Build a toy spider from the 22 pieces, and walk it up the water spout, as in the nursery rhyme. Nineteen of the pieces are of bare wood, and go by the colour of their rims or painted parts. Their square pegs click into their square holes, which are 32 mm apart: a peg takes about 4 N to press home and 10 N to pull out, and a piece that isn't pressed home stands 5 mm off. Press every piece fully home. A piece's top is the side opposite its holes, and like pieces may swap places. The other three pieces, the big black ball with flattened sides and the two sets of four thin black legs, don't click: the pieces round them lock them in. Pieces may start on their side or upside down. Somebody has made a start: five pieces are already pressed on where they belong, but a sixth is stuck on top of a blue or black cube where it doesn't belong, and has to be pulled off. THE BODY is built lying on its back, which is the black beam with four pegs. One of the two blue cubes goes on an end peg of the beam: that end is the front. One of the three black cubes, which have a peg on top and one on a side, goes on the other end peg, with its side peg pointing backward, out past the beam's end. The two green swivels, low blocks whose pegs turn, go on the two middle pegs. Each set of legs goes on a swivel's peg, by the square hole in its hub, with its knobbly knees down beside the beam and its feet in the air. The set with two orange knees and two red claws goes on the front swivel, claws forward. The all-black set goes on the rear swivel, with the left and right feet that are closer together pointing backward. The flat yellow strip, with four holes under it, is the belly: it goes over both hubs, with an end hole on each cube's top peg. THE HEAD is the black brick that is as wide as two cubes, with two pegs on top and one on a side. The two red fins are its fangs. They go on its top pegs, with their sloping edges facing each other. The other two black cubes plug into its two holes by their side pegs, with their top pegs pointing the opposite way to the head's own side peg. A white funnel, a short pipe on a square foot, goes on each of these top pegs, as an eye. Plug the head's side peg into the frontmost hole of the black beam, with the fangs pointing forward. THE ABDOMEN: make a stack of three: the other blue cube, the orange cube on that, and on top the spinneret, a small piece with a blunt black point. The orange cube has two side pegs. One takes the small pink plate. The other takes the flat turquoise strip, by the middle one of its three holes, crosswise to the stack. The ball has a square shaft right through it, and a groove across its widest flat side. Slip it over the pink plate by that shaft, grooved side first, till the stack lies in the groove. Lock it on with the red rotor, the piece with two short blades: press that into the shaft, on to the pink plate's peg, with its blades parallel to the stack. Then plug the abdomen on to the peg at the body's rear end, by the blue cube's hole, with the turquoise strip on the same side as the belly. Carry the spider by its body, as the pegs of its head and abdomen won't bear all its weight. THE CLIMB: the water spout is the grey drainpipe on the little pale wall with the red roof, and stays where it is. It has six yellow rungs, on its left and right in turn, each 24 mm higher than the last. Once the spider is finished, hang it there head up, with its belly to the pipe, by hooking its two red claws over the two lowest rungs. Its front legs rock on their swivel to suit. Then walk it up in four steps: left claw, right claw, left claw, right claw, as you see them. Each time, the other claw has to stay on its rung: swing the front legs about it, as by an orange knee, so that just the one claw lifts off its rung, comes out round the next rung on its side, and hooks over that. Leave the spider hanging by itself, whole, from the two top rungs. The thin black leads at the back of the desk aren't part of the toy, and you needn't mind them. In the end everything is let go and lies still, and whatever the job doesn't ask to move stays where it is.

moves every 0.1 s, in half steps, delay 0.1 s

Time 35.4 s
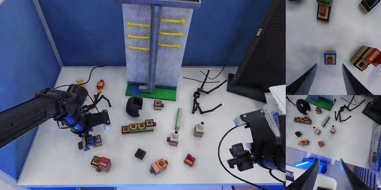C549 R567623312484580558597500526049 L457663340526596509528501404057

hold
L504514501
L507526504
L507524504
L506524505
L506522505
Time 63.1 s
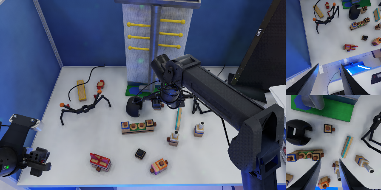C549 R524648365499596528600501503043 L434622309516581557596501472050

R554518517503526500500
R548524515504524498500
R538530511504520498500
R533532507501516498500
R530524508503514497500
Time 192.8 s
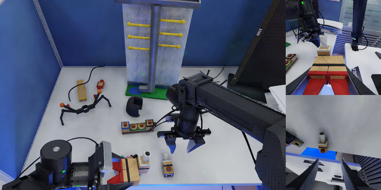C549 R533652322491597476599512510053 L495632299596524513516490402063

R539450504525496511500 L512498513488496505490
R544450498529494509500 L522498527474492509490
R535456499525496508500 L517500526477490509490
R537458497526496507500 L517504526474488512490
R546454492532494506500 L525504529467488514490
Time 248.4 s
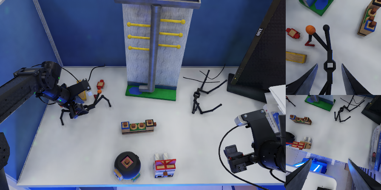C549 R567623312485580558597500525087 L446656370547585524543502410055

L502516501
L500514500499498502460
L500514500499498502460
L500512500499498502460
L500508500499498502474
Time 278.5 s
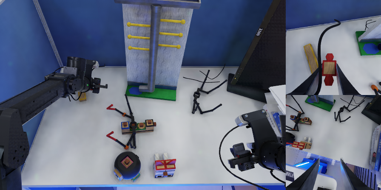C549 R567623312484580558597501525049 L450651397513572569598502479030

L494460437504508498490
L493464444507508498490
L493474444507506498490
L493482438507506498490
L495486448504506498490
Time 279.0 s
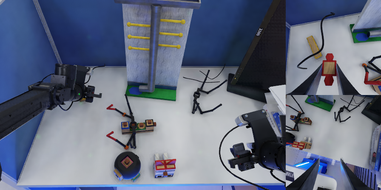C549 R567623312484580558597501525049 L448647381516572568597502475030

L496492452505506497490
L496504444507506498490
L495504451507506498490
L497504455507506498490
L496508449507506498490
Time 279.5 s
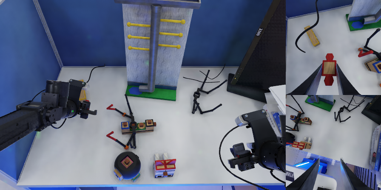C549 R567623312484580558597501525049 L447650367519572567595502470030

L495512451505506497490
L498514451505506497490
L498516448505506497490
L496516449507504498490
L496518449507504498490
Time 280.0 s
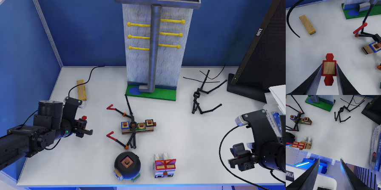C549 R567623312484580558597501525049 L446656351522572566594502466030

L496520446507504498490
L498520448505506497490
L500516455505506497490
L500512463505504497490
L498510472505504497490
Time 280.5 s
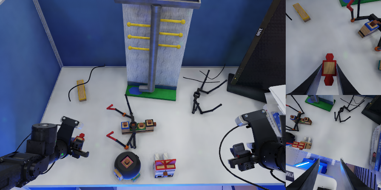C549 R567623312484580558597501525049 L445663337525571566593502463030

L500508479505504497490
L502500489504502498490
L503502497
L500506500
L500510497
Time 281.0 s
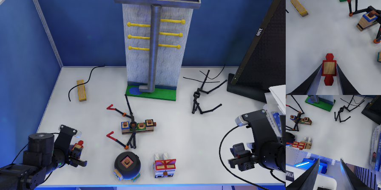C549 R567623312484580558597501525049 L444666332526571566592502461030

L500510500
L500510500
L500508500
L500504503
L500500506
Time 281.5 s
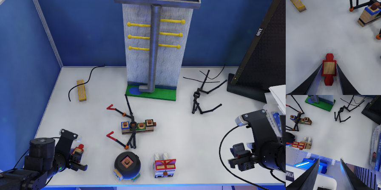C549 R567623312484580558597501525049 L444669330526571566592502461030

L500496506
L502496504
L500496503
L500496506
L500496503
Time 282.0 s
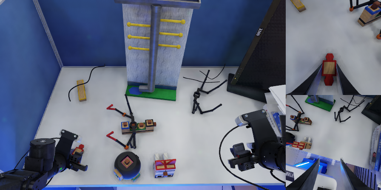C549 R567623312484580558597501525049 L444670331526570566592502461030

hold
hold
hold
L502506501
L502512501
L502512501
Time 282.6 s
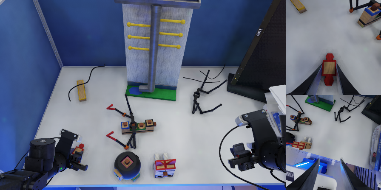C549 R567623312484580558597501525049 L444670331526570567592502461030

L500510503
L500512503503502500490
L502512501
L502506501
L500504500
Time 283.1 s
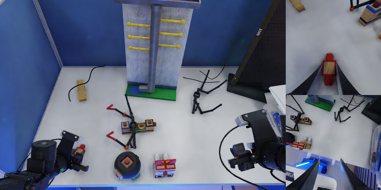C549 R567623312484580558597501525049 L444672332527568568592502461030

L500504497
L500506497
L500504497
L500504497
L498504496
L498504496
L500504497
L500504497
L498504496
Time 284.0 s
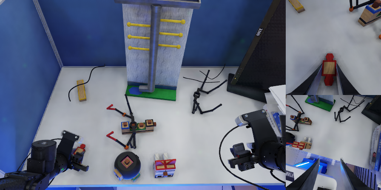C549 R567623312484580558597501525049 L444672332528568568592502460030

L498504496
L500504497
L500504497497500500524
L498502496497500500524
L493484483500500500523
L488462474503498500507
L492460482494500500500
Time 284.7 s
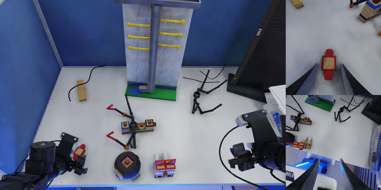C549 R567623312484580558597501525049 L443670328527570567592502461057

L494470495485500503500
L501480508475500508500
L506484518471500509500
L506488518467498511500
L505488515464498511500
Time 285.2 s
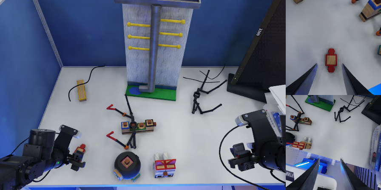C549 R567623312484580558597501525049 L443666329521584550592500461057

L504486511464498511500
L505486507465500512500
L503484503464500514500
L503480500466500515500
L501476496466500515500
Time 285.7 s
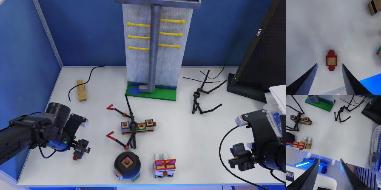C549 R567623312484580558597501525049 L443664332512596525592499461057

L501474493466500515500
L501490493474500512500
L500504494484500510500
L500510497489500506500
L502504504
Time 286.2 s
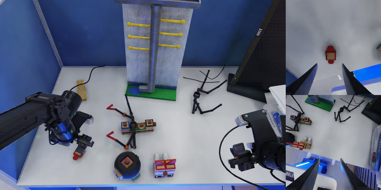C549 R567623312484580558597501525049 L443663330502600502591499459057

L502498504
L503494505
L502494507
L502494507
L503494505
L503496505
L502496504
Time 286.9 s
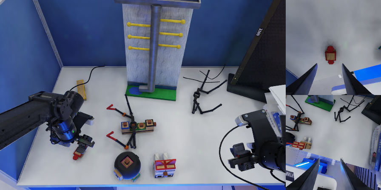C549 R567623312484580558597501525049 L444663330501600501592499460057

L502496504
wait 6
L500516500
L502528501
L500526500
L500524500
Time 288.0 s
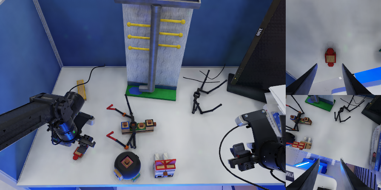C549 R567623312484580558597501525049 L444665331502600503592499460057

L500524497
L498526496
L498524496
L498516499
L497516497
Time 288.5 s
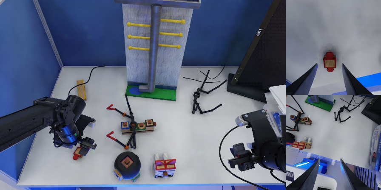C549 R567623312484580558597501525049 L444669331502600503592499460057

L497520497
L498522496
L498516496
L498510496
L498508496496500502460
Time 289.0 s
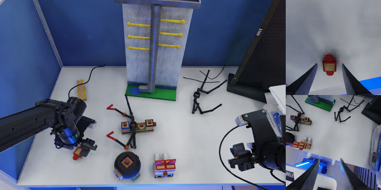C549 R567623312484580558597501525049 L444671331502600503592499460057

L497508495496500502460
L498504496497500500460
L498500499499500502471
L498502499499500502471
L498500499499500502471
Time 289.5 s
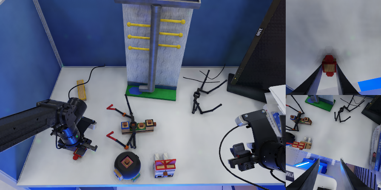C549 R567623312484580558597501525049 L444672331501600502592499460030

L498500499
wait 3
L500480497
L500458497
L517436486501506498490
L533426471503512497490
L558424460501518496490
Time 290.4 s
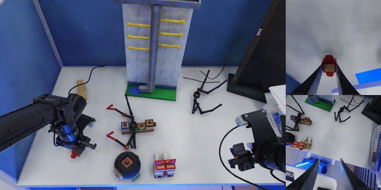C549 R567623312484580558597501525049 L446662328500600501590501456030

L574426461500522497490
L577440469500522497490
L570456474500518497490
L566464478500516497490
L569468478500516497490
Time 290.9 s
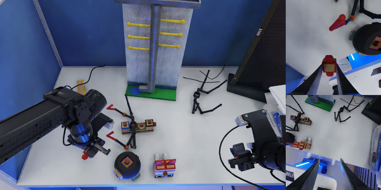C549 R567623312484580558597501525049 L461650321500600501582501442030

L569470475500516497490
L569472475500516497490
L569478475500516497490
L570482474500516497490
L563486475500514497490
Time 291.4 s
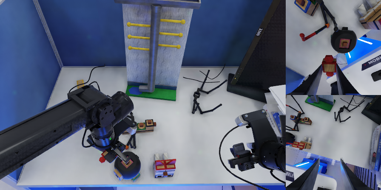C549 R567623312484580558597501525049 L478644316501600502572501430030

L552502492500506497490
L539516507
L532520512
L529516512
L522506508
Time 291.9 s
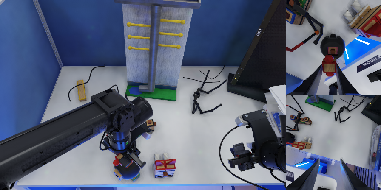C549 R567623312484580558597501525049 L487646315500600501569501427030

L516508506
L513510503
L510514504
L509514502
L509514502
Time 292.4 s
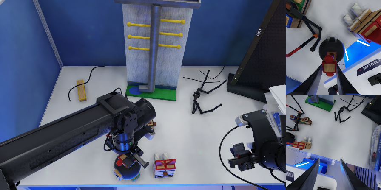C549 R567623312484580558597501525049 L489650316500600501569501427030

L510514504
L509508502
L509502502
L507500501
L507500501
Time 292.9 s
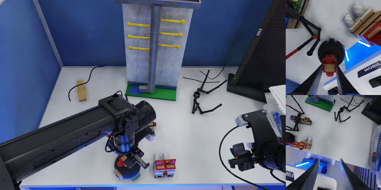C549 R567623312484580558597501525049 L489652316500600501569501427030

L507498501
L506498500
L504500501
hold
hold
hold
